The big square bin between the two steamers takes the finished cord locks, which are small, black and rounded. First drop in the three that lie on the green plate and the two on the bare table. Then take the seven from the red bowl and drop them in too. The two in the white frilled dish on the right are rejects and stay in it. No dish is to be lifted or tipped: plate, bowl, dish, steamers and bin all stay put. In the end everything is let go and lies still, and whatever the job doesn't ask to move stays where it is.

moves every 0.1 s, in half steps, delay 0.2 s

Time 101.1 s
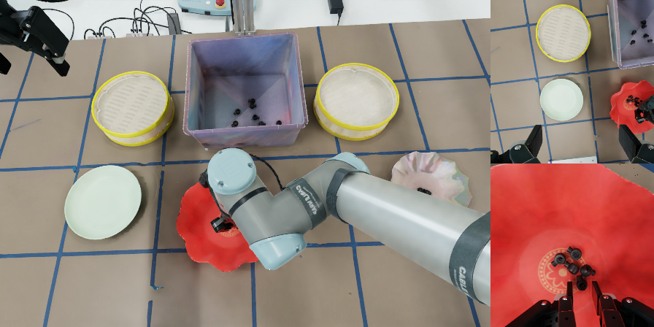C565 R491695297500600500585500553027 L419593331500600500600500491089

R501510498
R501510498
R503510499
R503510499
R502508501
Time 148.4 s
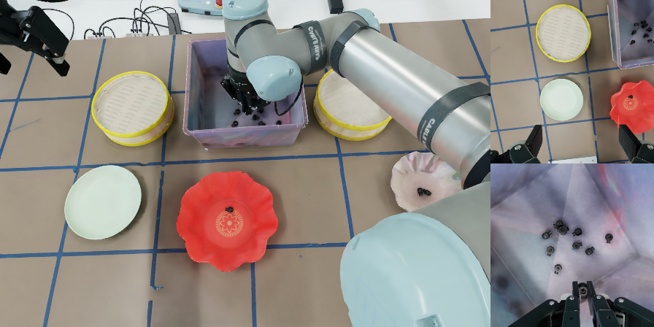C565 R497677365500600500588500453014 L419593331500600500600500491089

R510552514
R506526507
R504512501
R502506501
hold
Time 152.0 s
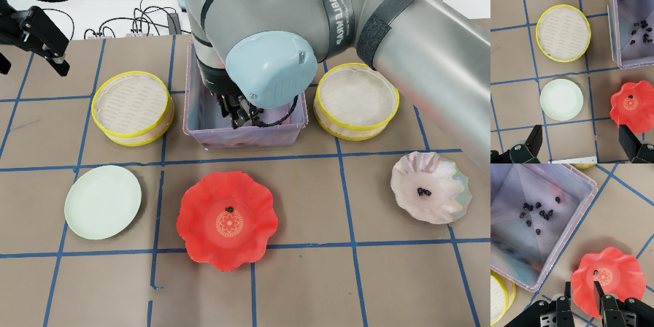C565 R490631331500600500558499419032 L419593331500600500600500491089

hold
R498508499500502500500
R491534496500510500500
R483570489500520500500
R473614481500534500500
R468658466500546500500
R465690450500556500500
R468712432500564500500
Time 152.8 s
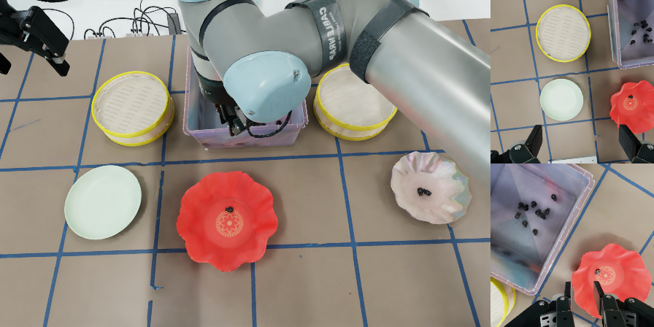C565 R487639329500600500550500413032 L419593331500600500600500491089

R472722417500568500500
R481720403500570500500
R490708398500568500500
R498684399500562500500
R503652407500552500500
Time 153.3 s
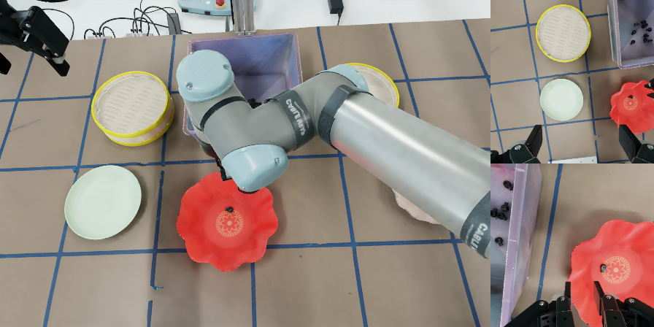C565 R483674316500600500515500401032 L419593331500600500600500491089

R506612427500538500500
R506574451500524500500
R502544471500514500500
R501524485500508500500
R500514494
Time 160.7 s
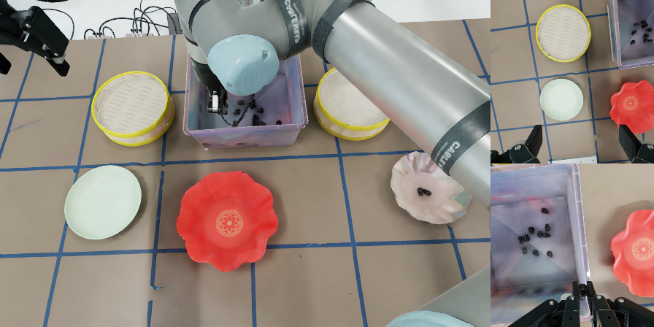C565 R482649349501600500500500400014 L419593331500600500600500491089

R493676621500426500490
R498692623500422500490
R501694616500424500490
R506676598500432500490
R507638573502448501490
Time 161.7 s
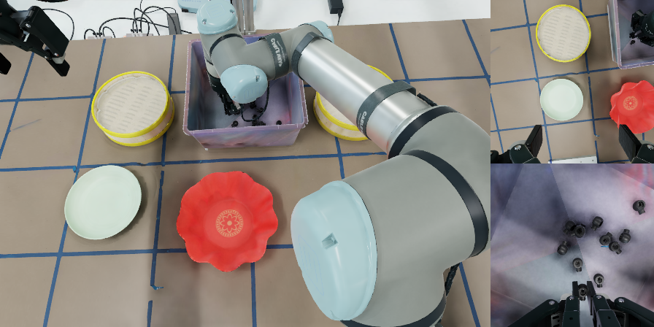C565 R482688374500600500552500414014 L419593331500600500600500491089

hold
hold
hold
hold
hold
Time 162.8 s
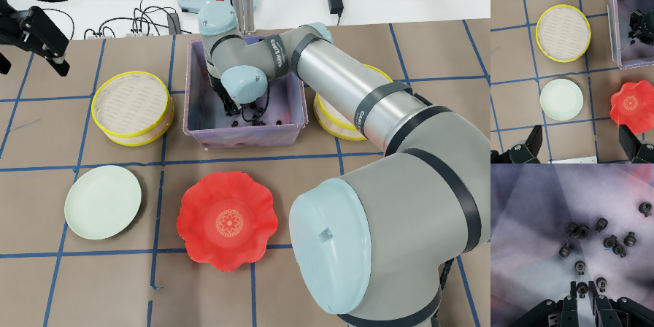C565 R482689374501600499554499416033 L419593331500600500600500491089

R509362471502450501540
R511344459500444500536
R515336450500442500534
R518334442500440500525
R520334437500440500510
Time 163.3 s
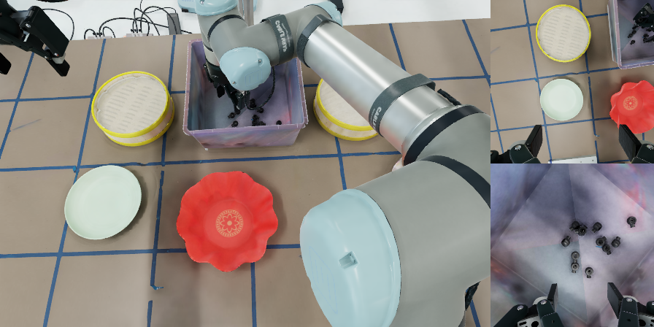C565 R484668369501600500574499432084 L419593331500600500600500491089

R519334432500438500500
R518354436500438500500
R516374442500438500500
R513404456500454500500
R508430467501468503500
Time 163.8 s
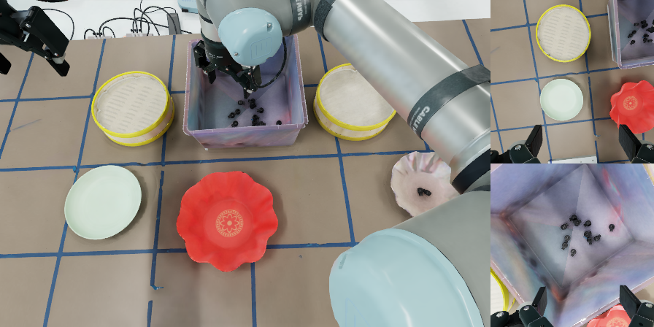C565 R487646360501600500591499459090 L419593331500600500600500491089

R506454479501482503500
R502472488502490501500
R503486493
R501494496
hold
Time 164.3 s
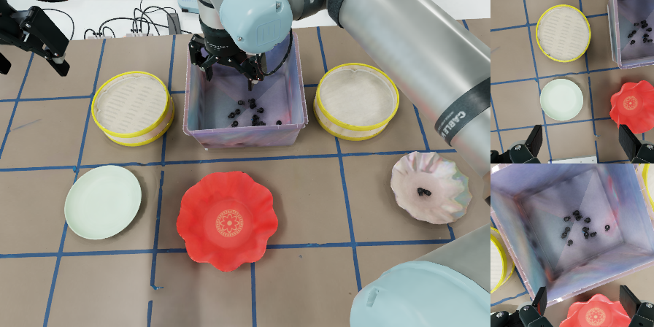C565 R488639357500600500595500468090 L419593331500600500600500491089

hold
hold
hold
hold
hold
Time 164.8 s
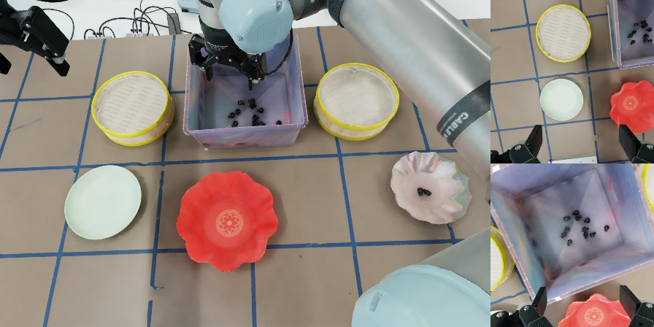C565 R488638357500600501595500469090 L419593331500600500600500491089

hold
hold
hold
hold
hold
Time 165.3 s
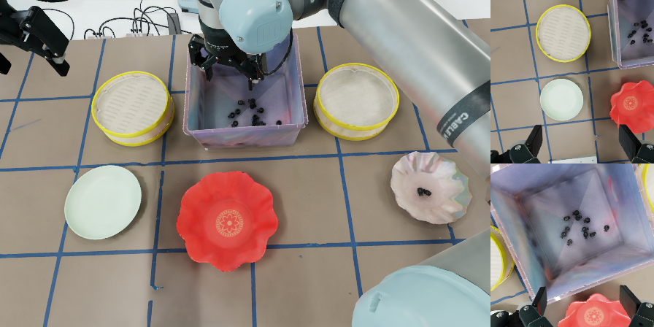C565 R488638357501600501595500469090 L419593331500600500600500491089

hold
hold
hold
hold
hold
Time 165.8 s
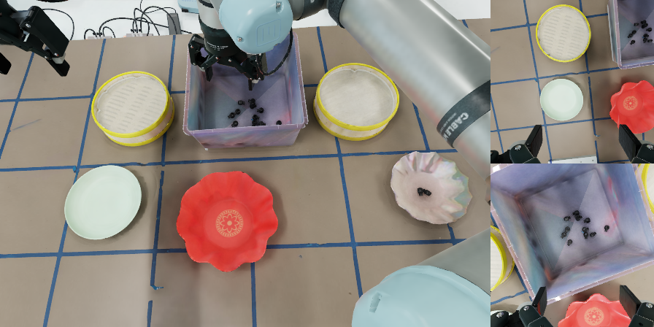C565 R488638357500600501595500469090 L419593331500600500600500491089

done
